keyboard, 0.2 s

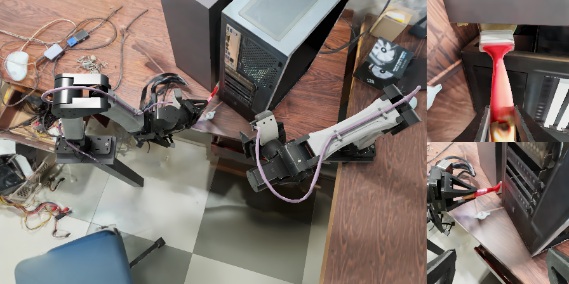R 115 757 281, -38 51 77, 90 0 44, 74. L -39 892 424, 75 30 59, 22 -95 20, 19. Camera 979, -1 95 30, 100 1 0

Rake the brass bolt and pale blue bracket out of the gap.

L> a6 f1 s3 j1 x19
